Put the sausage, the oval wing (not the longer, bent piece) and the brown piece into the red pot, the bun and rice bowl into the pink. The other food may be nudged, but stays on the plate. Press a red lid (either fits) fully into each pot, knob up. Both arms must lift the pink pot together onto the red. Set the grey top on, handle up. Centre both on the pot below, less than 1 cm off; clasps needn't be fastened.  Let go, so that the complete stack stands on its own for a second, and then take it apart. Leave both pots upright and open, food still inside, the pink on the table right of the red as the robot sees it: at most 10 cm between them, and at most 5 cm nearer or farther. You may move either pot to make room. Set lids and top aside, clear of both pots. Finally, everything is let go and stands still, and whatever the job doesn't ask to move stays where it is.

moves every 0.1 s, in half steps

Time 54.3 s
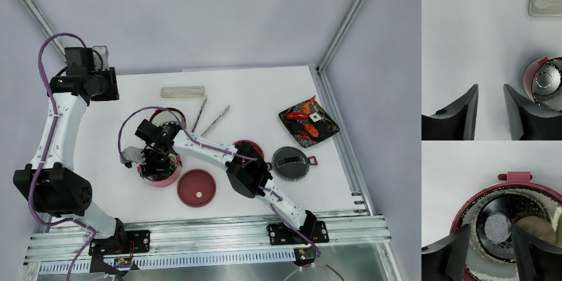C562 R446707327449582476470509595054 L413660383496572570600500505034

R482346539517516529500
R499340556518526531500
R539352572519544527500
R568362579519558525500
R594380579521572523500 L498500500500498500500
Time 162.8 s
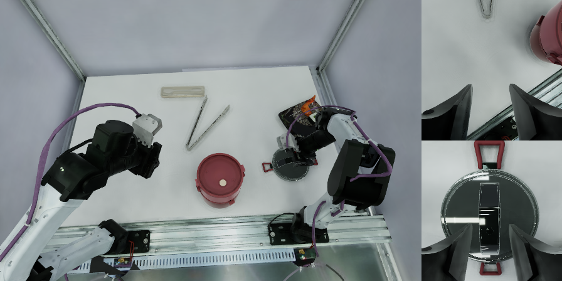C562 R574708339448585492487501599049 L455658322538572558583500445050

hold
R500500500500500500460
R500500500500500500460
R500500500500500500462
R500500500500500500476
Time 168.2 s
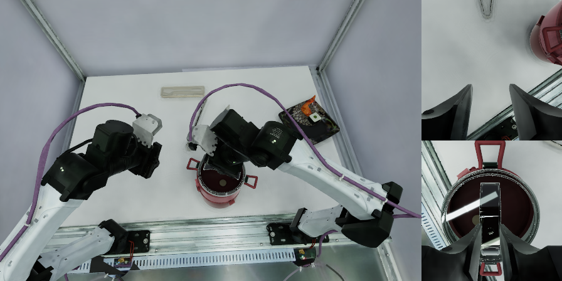C562 R504661314450585516530500595024 L455658322538572558583500445050

R496516502
R498514500
R500516500
R500516498
R500516498
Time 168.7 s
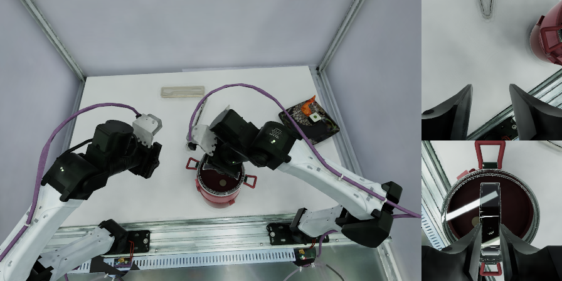C562 R503662314450585516530500595024 L455658322538572558583500445050

R500514498
R500508500
R500506500
R500504500
R500504500
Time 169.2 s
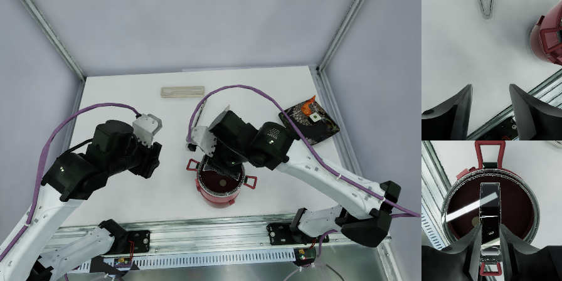C562 R504663314451586516530500595024 L455658322538572558583500445050

hold
hold
hold
R500500500500500500526
R500500500500500500526
R500500500500500500525
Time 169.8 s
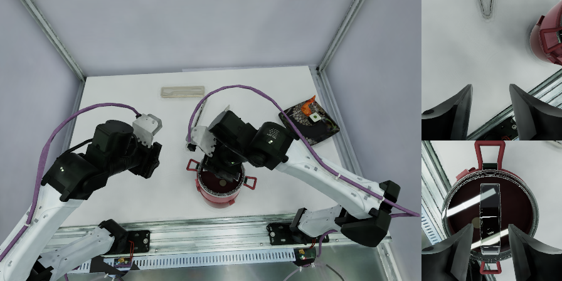C562 R503663314451586516530500595048 L455658322538572558583500445050

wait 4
R508504496498500496500
R514506493496500494500
R512492493496500494500
R510478493496500494500
R504460498
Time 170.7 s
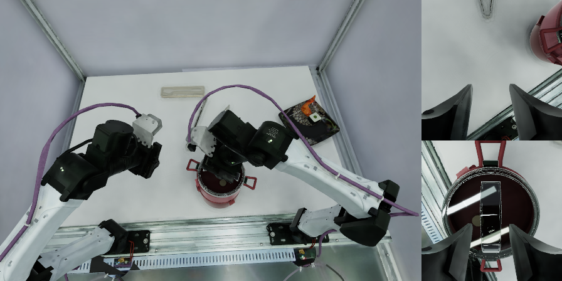C562 R504662314452587515530500595049 L455658322538572558583500445050

R496446504500500500500
R498452502500500502500
R502464500500500502500
R508480496
R508486496
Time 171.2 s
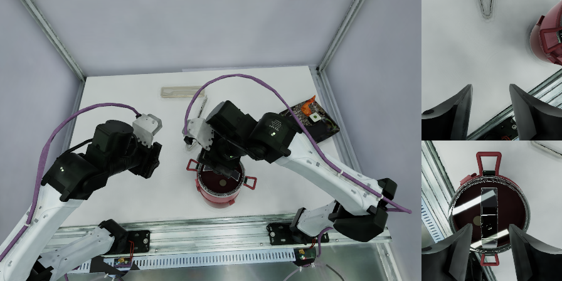C562 R502656315450585516530500595049 L455658322538572558583500445050

R508492496
R506492496
R506490498
R506490498
R504492498
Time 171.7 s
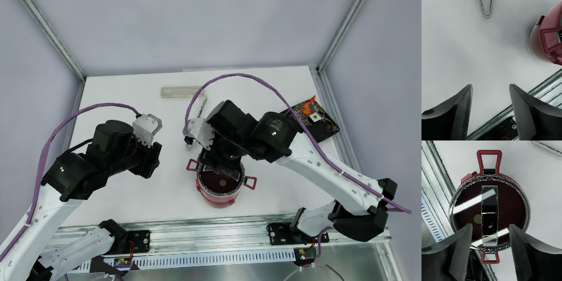C562 R502655315450585516530500595049 L455658322538572558583500445050

R504496498
hold
hold
hold
hold
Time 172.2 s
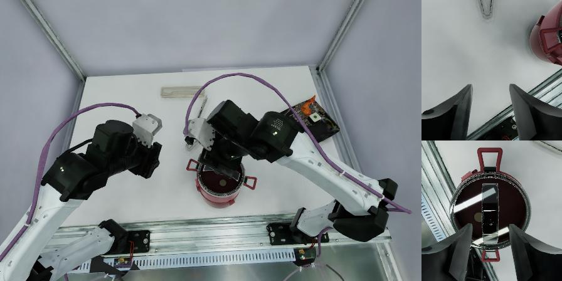C562 R503655314451586515530500595049 L455658322538572558583500445050

hold
hold
hold
hold
hold
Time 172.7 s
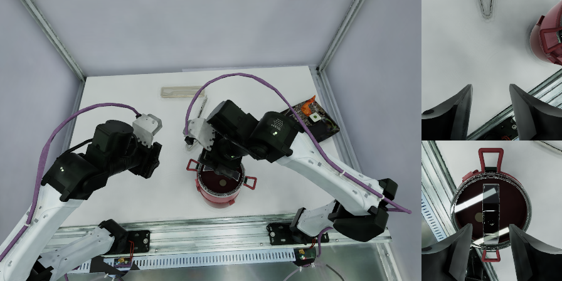C562 R503655314451586515530501595049 L455658322538572558583500445050

hold
hold
hold
R496514506502500502500
R494528510504502506500
R498546506504502504500
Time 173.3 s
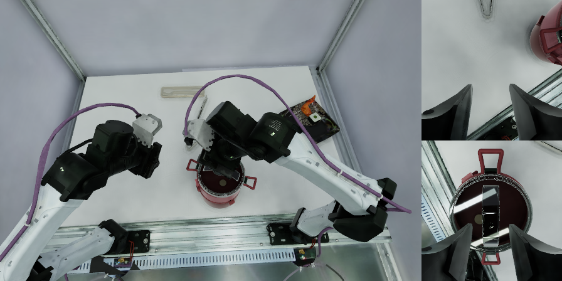C562 R502658314451586514530501595049 L455658322538572558583500445050

R506552500502502502500
R506530500504500504500
R502512502504500506500
R500500504506500506500
R500500502504500504500
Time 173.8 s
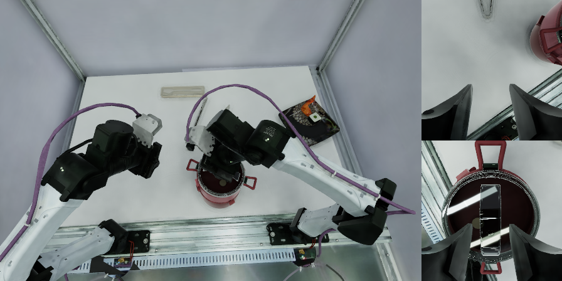C562 R503664314452587514530501595049 L455658322538572558583500445050

hold
hold
hold
hold
hold
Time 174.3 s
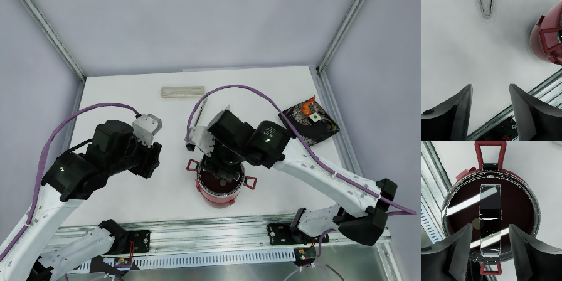C562 R503664314452586514530501595049 L455658322538572558583500445050

hold
hold
hold
hold
hold
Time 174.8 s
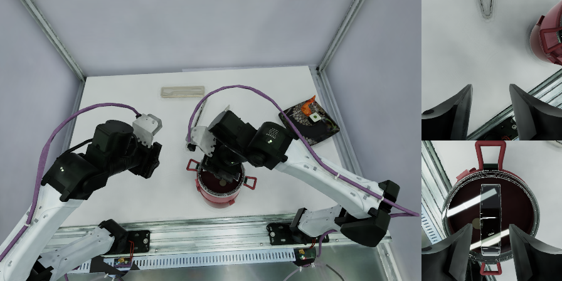C562 R503663314451586515530501595049 L455658322538572558583500445050

R502502502500500500460
R502502502500500500460
R502500500500500500462
R500500500500500500476
R500500500500500500476
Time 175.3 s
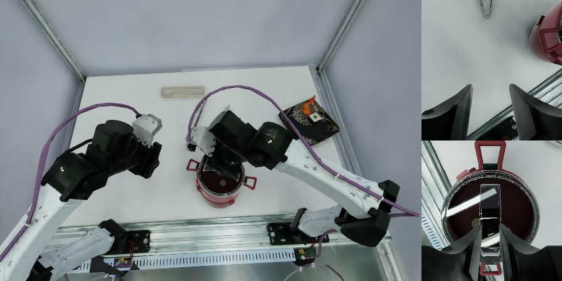C562 R503664314451586515530501595024 L455658322538572558583500445050

R500500500500500500476
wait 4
R514484491496498492490
R529470479493496486490
R525436487493488490490
R514412501496480496490
R516420549498478500490
R526440585498474500490
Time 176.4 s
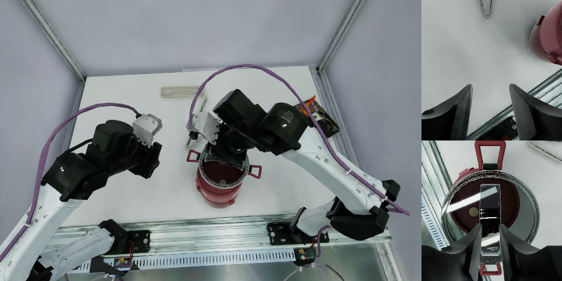C562 R506648319448584515525498597024 L455658322538572558584500445050

R544476628500474500490
R547500650504472502490
R548530655506470504490
R544544654510472506490
R527576636508476504490
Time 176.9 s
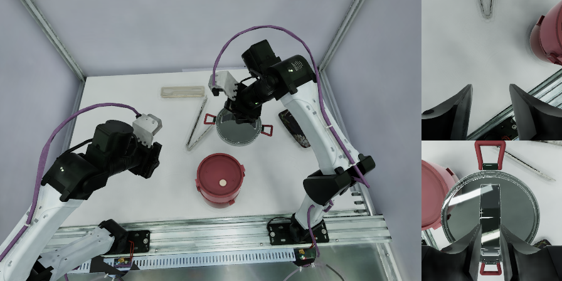C562 R519652352448584515520495598024 L455658322538572558584500445050

R512600625506480506490
R492620588508484506490
R477636555506486508490
R477650523504490508490
R480642509506492510490
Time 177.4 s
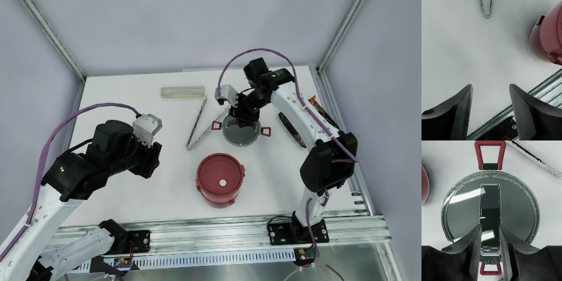C562 R523683363451587508515500599024 L455658322538572558584500445050

R482620503507494512490
R482602503509496512490
R480576505507496512490
R480560501506496510490
R480536503504496510490
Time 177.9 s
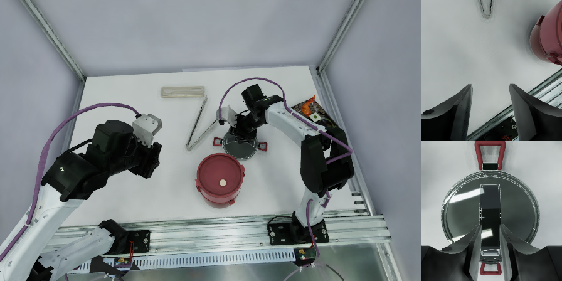C562 R524705360451587507514500599024 L455658322538572558584500445050

R482528499500496508490
R482516495498496508490
R484512493496498506490
R484510491494498506528
R485508489494498506528
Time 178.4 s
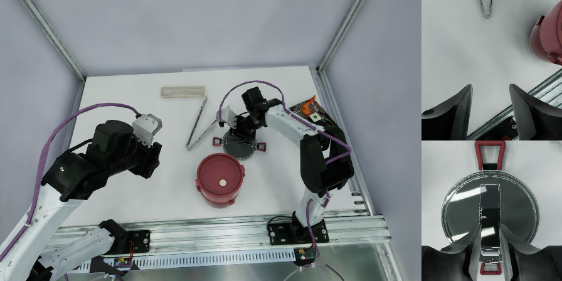C562 R524707361450586509514498599037 L455658322538572558584500445050

R487506489494498506526
R487508487492498504500
R489508487492498504500
R493508488492498502500
R494508490494498500500
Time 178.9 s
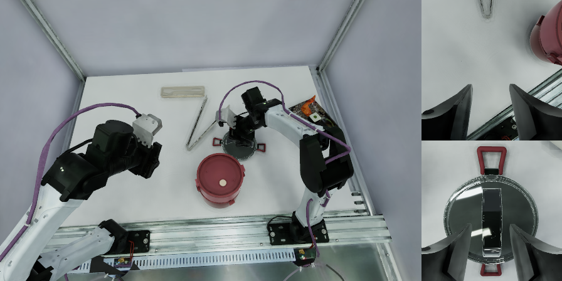C562 R522707361448585508513499599051 L455658322538572558584500445050

R496508492
R498504494
R502500496
R504500498
hold
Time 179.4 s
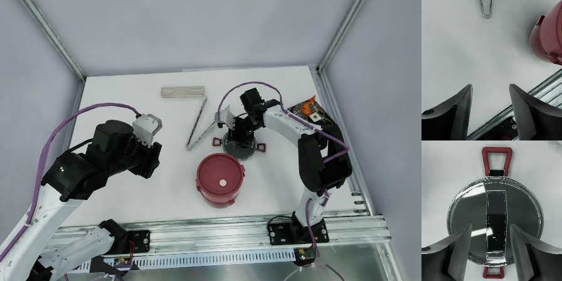C562 R522708360448585505512501599051 L455658322538572558584500445050

hold
hold
R502498502
R502498504
R500498504
R500498504
R500498504
R500498504
R502498504
R500498504
R500498504
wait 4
R507476488492504498500 L510498494498498502500
R511454477486508495500 L521494489494496502500
R514414501492524500500 L563498475486510509500
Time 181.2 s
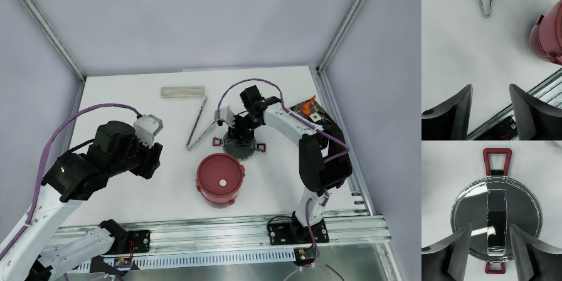C562 R522704360449586504515504599051 L457657321538572557583500444050

R517388523498540504500 L602498463479524513500
R542372544506568508500 L630510456471538523495
R565364557511592511500 L636524455466542530495
R591370561513608511500 L630524456470540533493
R597376569515616511500 L626520456472540531500
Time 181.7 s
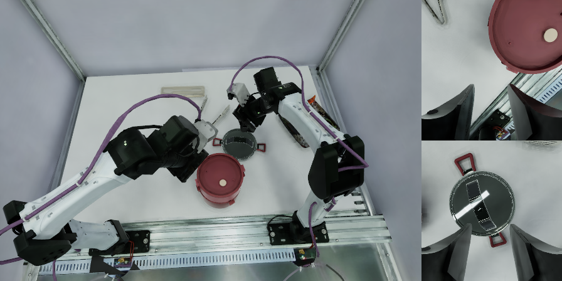C562 R530685368452583527555505584051 L485660315538586534565501424044

R594384575520616509500 L622512460481536523495
R594390577524616509500 L620512468485532517500
R587394570526604507500 L598528471487526515500
R581392566528594505500 L577540474489522513500
R571390568528572503500 L535544474491514512500
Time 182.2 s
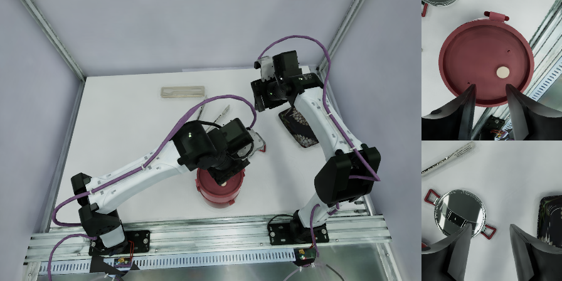C562 R544669380475579556593502538051 L508665312534592521551501414040

R565394569528556503500 L509538476493510512500
R557430555520538501500 L497522482496506506500
R552476541508528498500 L497518484496504506500
R537508520500518496500 L497514486496504504500
R525508513500512496500 L499510486496504504500
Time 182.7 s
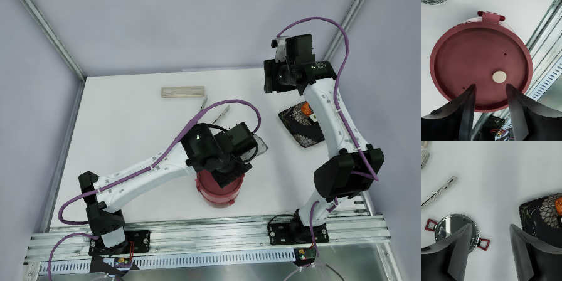C562 R551659388485573567598503520051 L508667311532593519550501413040

R518496509502508494500 L499510486496504504500
R514490507504506496500 L499510486496504504500
R514490507504506494500 L499510488
R514492507504506496500 L496510490
R512494507504504496500 L496508494
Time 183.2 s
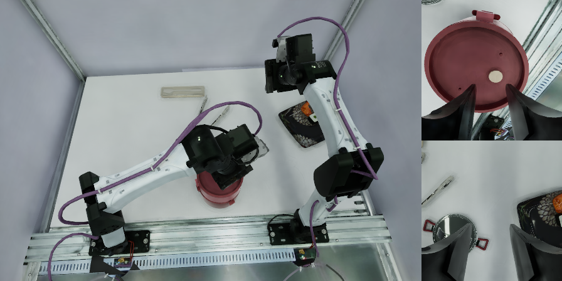C562 R552659389487573567598502518051 L509668310532593518548500413040

R508494506504504498500 L496506498
R504494504 L496504500
R502494504 L496504500
R500494504 L496502500
R500494504
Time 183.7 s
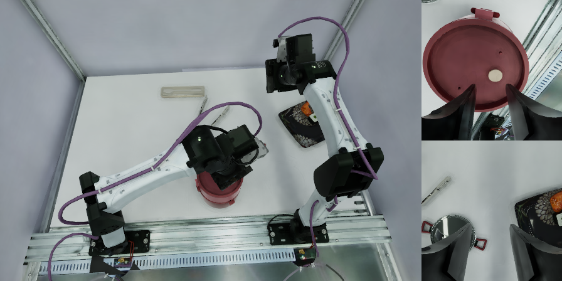C562 R553659389488573567599500517051 L508668309532593517548500412040

R498494504
R500494502
R500496502
hold
hold
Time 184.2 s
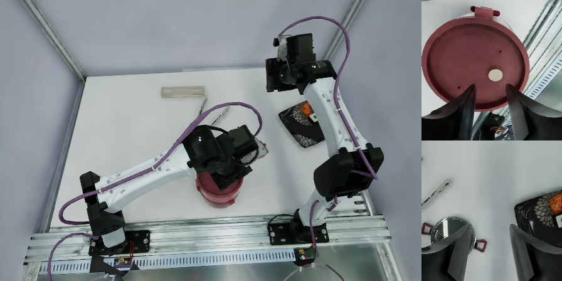C562 R553659389488572568599500516051 L508669309531594517548500412040

hold
L508514498502500496500
L516528495504500492500
L510538493502500494500
L508526492504500492500
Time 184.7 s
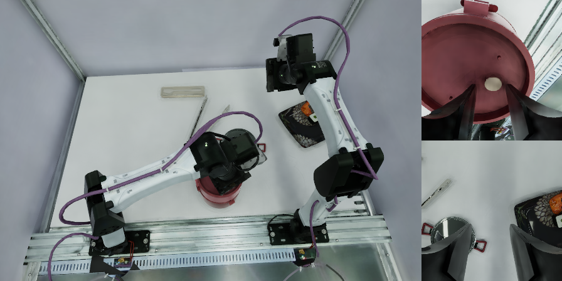C562 R553659390488572568599500516051 L508676308528595515547500412040

L510500500507498488500
L508504500504498492500
L508504500502498494500
L508504500
L508504500
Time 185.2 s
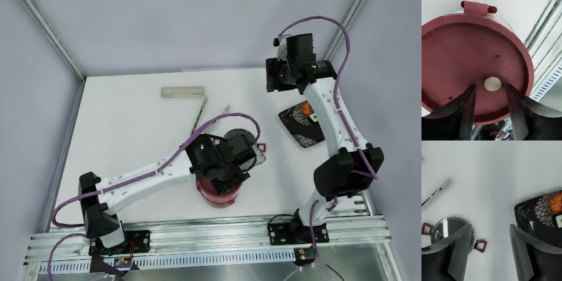C562 R553659390488572568599500516051 L508676308530594516547500412040

L508504500
L506504500
L506504500
L508504500
L506504500
L506504500
L506502500502498498460
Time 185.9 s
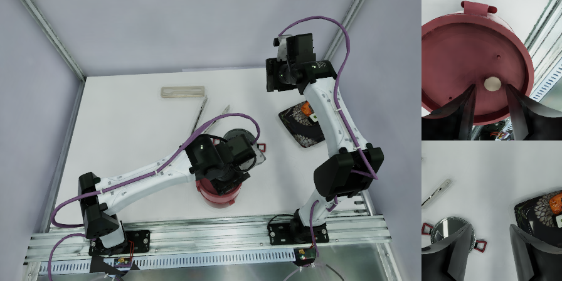C562 R553659390488572568599500516051 L508676308531594516547499412033

L506500500502498498460
L504500502502496498475
L504500502502496498481
L504500502502496498481
L504500502502496498481
L504500502
L504500502
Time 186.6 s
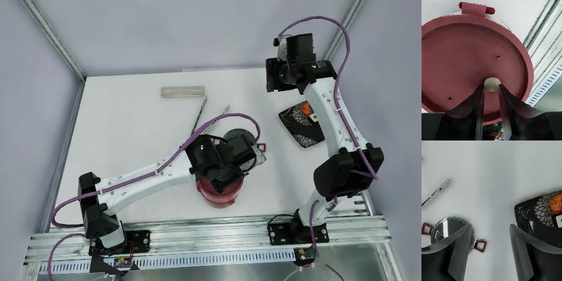C562 R553659390488572568599500516051 L508676307531594516547499412020

L504500502
L504500502
L502492502502498496490
L502484500504500494490
L498470500506500490490
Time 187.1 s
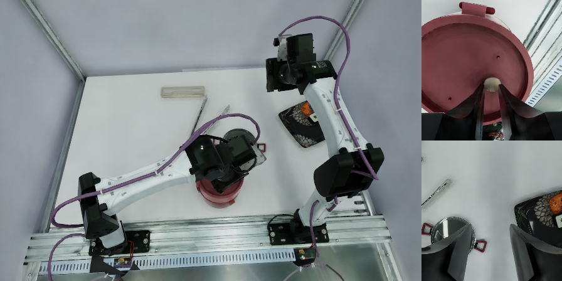C562 R553658389488572568599500516051 L508676307531594516548500412020

L496458498507500486490
L492444498507500482490
L490432496507500480490
L478430491507500482490
L469436486505500488490
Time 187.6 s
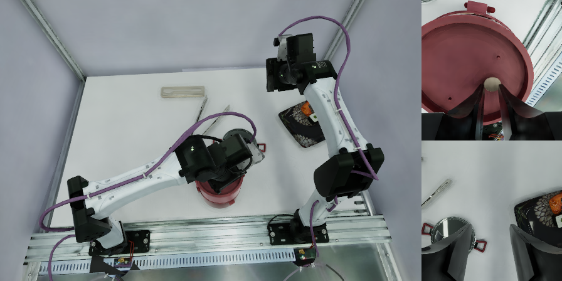C562 R553658389488572568599500516051 L507670307537591519548499412020

L471432487502500492490
L475428489500502498490
L484414495500508494490
L494398504503514488490
L453424520502518494490
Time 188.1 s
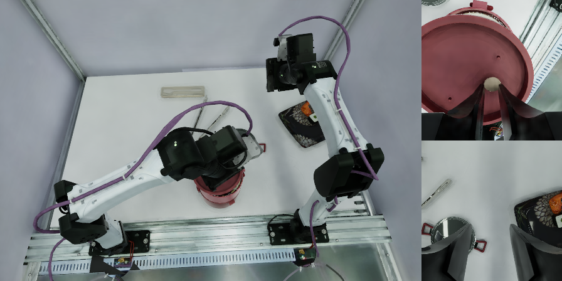C562 R553658389488572568599500516051 L505657306542589520546499411020

L410450534500520502490
L363480555500518508490
L339486564502520508490
L342500568506518504490
L360514575510518500490
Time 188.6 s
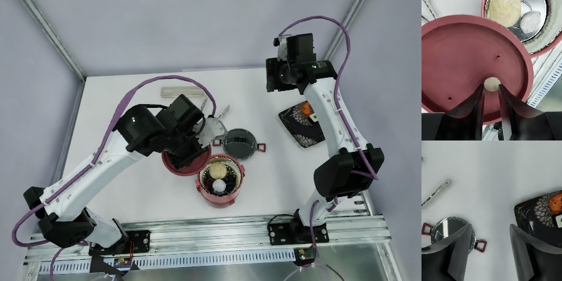C562 R553658389488572568599500516051 L480657320536591519545501411020

L386554570510514498490
L410582572512512495490
L449612554514512491490
L482624543517512487490
L507632528517512485490
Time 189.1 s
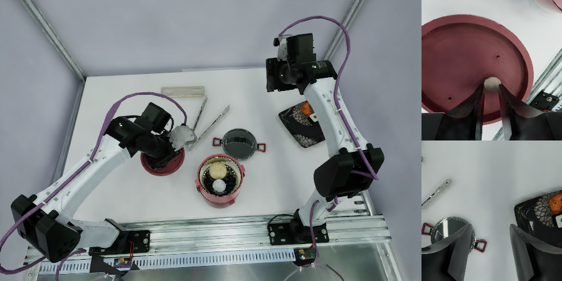C562 R553658389488572568599500516051 L460683326530594516545501411020

L517634525517510485490
L517622523513508485490
L515610521511506487490
L517582521509504488490
L513570517506504490490
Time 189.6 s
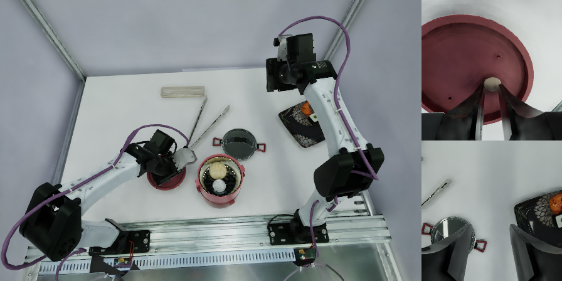C562 R553658389488572568599500516051 L458710323530595513543499410020

L511544515504504492490
L511526513504504492490
L511508515504504492490
L511498513504504492490
L509494510502504492517
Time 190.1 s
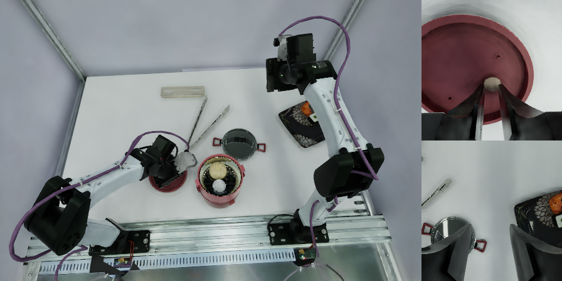C562 R553658389488572568599500516051 L459716323530594514543500410020

L508494508500504494517
L508494506500504494516
L506494504500504494500
L506494504
L504494504
